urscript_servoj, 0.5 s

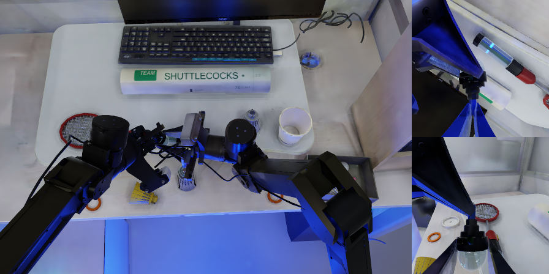R joints 33 120 62 58 -44 -3, 378 89 143, 22 97 -3, 97 -22 -1, 32. L joints -25 80 61 -21 -1 131, 377 120 181, 66 -34 -67, -18 80 -58, 7. Camera 14 5 909, 43 -2 -90, -5 -100 -1
servoj([0.5721, 2.0994, 1.0754, 1.0128, -0.7726, -0.0523]) # right
rq_move(160) # right
servoj([-0.4344, 1.3876, 1.0645, -0.3581, -0.0138, 2.2915]) # left
rq_move(235) # left

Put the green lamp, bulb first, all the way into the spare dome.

rq_move(255) # right
servoj([-0.4489, 1.4001, 1.0494, -0.3302, -0.0324, 2.2678]) # left
rq_move(255) # left
